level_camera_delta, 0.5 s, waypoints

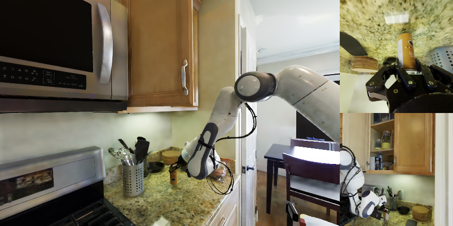R 16 387 854, -48 70 53, -74 0 -67, 47. Camera 491, 0 3 100, 100 2 0

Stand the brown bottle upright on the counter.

R492494522503501503460
